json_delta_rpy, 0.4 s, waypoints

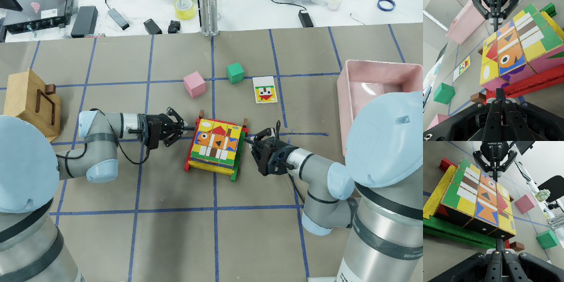R 514 -113 49, 61 62 -50, 74 -20 64, 0. L 567 72 44, 16 -87 -46, -74 20 -64, 1. Camera 177 -20 801, 41 3 -91, -2 -100 -4

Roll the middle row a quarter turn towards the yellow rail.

{"right": {"position": {"x": -1.1, "y": -0.2, "z": 1.4}, "rotation": {"roll": 2.2, "pitch": 7.2, "yaw": 0.2}}, "left": {"position": {"x": -0.9, "y": 1.1, "z": 0.6}, "rotation": {"roll": 2.1, "pitch": 7.4, "yaw": 0.2}, "grip": 0.00}}
